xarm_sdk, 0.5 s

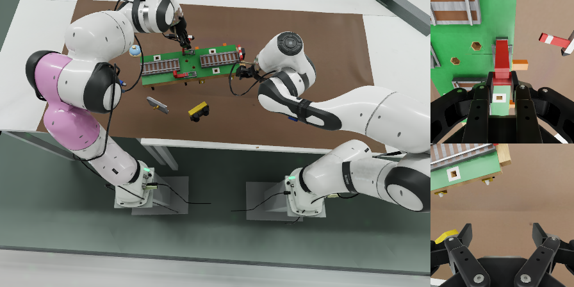R 354 -105 194, 29 18 -94, 0 -98 -18, 82. L 555 171 137, 6 -25 -97, 98 21 0, 25. Camera -195 18 1042, 30 1 -95, 5 -100 1
right.set_servo_cartesian([354.3, -104.8, 194.0, -168.9, -16.5, -3.2])
right.set_gripper_position(792)
left.set_servo_cartesian([554.8, 171.3, 137.4, 179.8, 14.8, 102.2])
left.set_gripper_position(239)

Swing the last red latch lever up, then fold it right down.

right.set_servo_cartesian([354.3, -104.8, 194.0, -169.0, -16.5, -3.2])
right.set_gripper_position(797)
left.set_servo_cartesian([552.8, 183.6, 141.8, 179.8, 14.8, 102.3])
left.set_gripper_position(2)
